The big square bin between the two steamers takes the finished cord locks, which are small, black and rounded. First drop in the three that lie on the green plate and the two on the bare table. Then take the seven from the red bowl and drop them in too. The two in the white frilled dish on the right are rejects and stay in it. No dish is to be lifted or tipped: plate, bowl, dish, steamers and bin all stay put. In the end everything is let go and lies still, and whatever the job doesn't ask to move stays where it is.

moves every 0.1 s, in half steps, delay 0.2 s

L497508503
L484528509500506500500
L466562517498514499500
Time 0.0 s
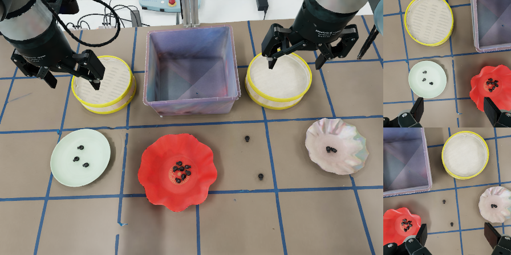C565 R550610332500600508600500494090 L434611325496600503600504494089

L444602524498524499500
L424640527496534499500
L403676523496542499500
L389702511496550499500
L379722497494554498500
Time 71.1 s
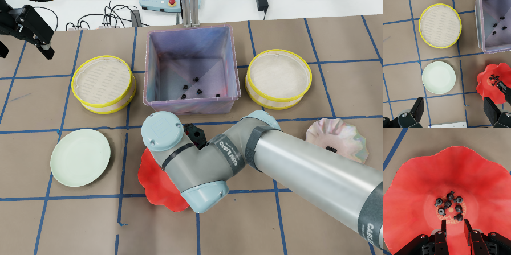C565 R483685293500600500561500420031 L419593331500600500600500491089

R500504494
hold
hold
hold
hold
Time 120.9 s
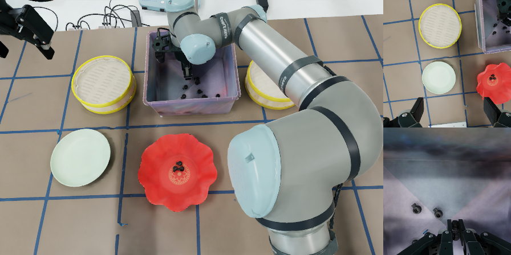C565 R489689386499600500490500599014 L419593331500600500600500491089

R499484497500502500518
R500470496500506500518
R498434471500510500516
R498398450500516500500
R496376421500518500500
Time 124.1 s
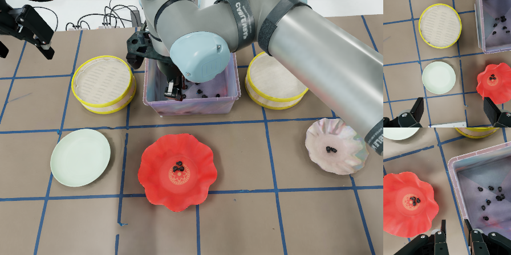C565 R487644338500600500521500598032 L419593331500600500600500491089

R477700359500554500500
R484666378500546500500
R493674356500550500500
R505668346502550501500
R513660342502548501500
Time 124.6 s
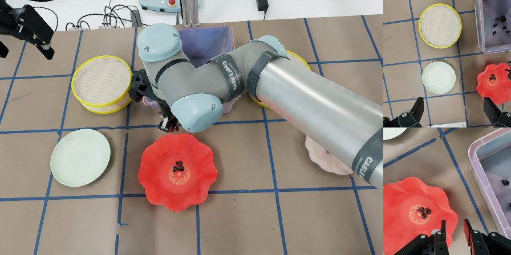C565 R484670320500600500545500589032 L419593331500600500600500491089

R516632363502540501500
R513590402500528500500
R510552440500518500500
R505526470500510500500
R501512485
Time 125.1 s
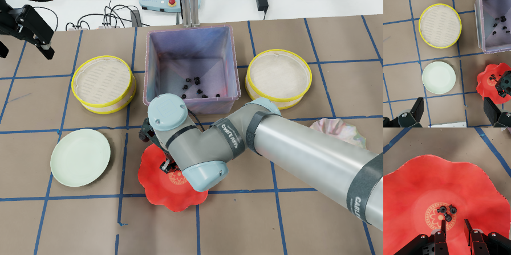C565 R486687302500600500560500580032 L419593331500600500600500491089

R500506494
hold
hold
hold
hold
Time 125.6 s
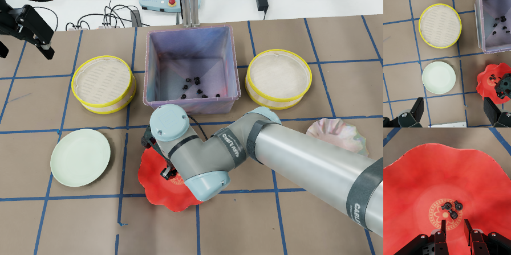C565 R486689300500600500562500578032 L419593331500600500600500491089

hold
R499506502
R501512503
R501514503
R502518501
R502520501
R502520501
R502520501
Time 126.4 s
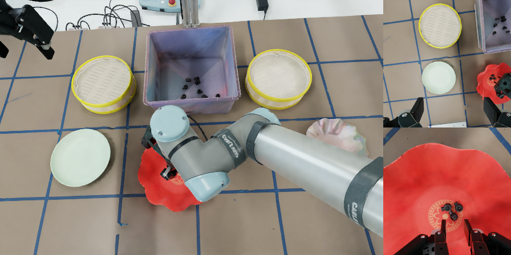C565 R486690301500600500562500578032 L419593331500600500600500491089

R502520501
R502518501
R503516499
R503514499
R501514498
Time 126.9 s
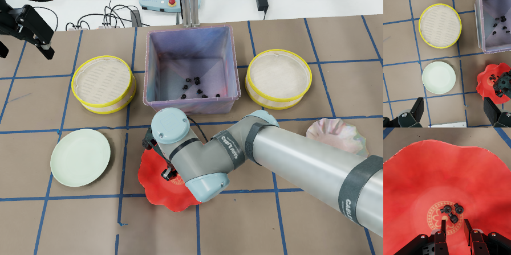C565 R486693301500600500562500578032 L419593331500600500600500491089

R500512500
R500512500
R502512501
R502512501
R503512499
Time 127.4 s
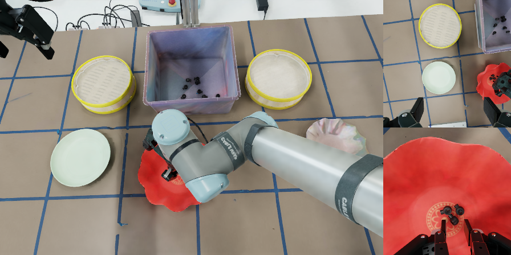C565 R486694301500600500562500578032 L419593331500600500600500491089

R503512499
R503510499
R503510499
R500510500
R500512500
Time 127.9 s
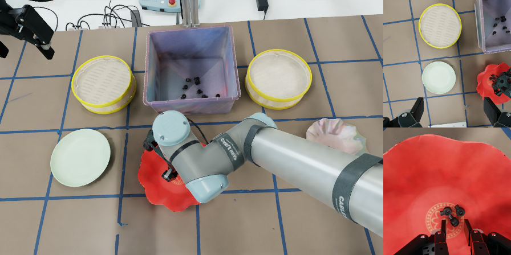C565 R486695301500600500562500578032 L419593331500600500600500491089

R500510500
R502508501
R503506499
R503504499
R503504499
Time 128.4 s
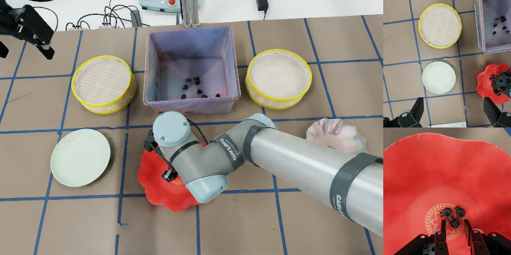C565 R486696301500600500562500578032 L419593331500600500600500491089

hold
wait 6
R498500499500500500469
R498498499500500500469
R498498499500500500469
hold
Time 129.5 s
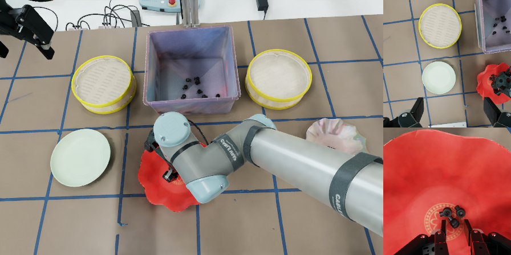C565 R486697300500600500562500578028 L419593331500600500600500491089

R499484504500500500476
R500470506500500500484
R505430527500500500484
R509394548500500500484
R517372575
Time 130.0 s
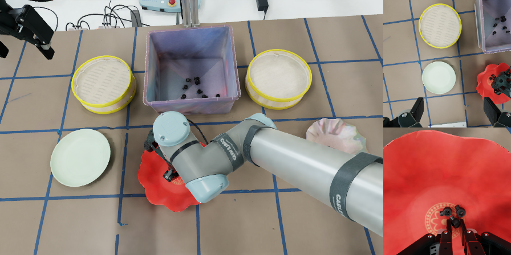C565 R486694301500600500562500578016 L419593331500600500600500491089

R520358593
R525354610
R520388589
R522390594
R524390599
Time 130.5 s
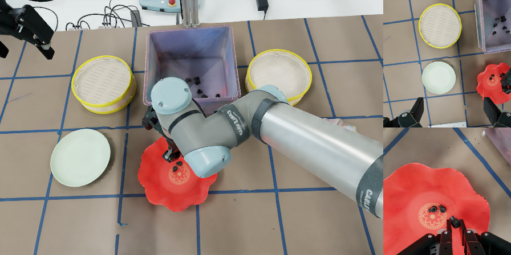C565 R489676313500600499562500578016 L419593331500600500600500491089

R526382612
R528374624
R530372631
R524404601
R522418589
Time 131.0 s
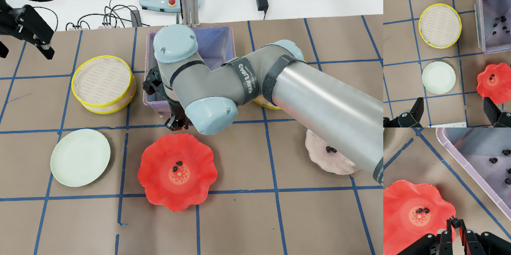C565 R492659329500600500562500578016 L419593331500600500600500491089

R520430578
R517446562
R513458550
R509472533
R505484521
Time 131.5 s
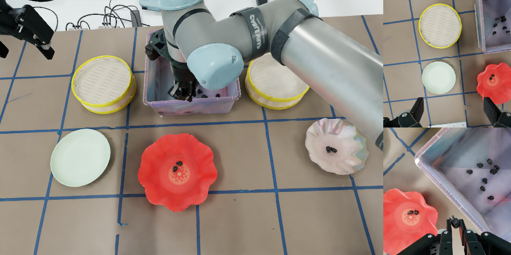C565 R495648341500600500562500578016 L419593331500600500600500491089

R504492512
R503496508
R502498505
hold
hold
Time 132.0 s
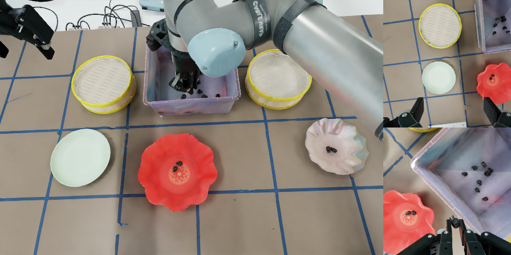C565 R495646344500600500562500578016 L419593331500600500600500491089

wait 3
R500522522
R506580581
R519660653
R519648642
R534706675
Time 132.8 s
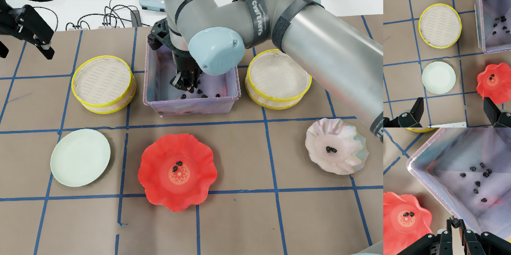C565 R496651349500600500562500578016 L419593331500600500600500491089

R530660631
R539688641
R538670619
R531630589
R521588557
